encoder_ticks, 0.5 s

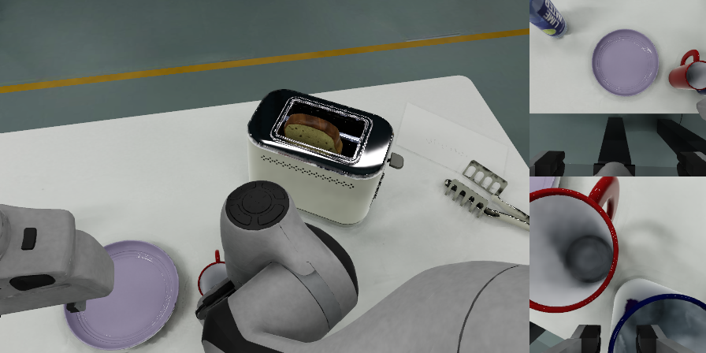R joints 17 -2 16 -144 1 142 47, 387 0 89, 1 0 -100, 50 -86 0, 24. L joints 0 -41 1 -145 0 103 44, 330 254 298, -2 -2 -100, 4 -100 2, 78. Camera 138 26 770, 57 -8 -81, -14 -99 0
2240,2023,2231,406,2057,3669,2585,24,2048,1580,2058,393,2044,3220,2546,78

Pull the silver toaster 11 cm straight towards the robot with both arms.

2209,1957,2198,509,2074,3497,2611,16,2005,1813,2073,530,1895,3302,2522,57
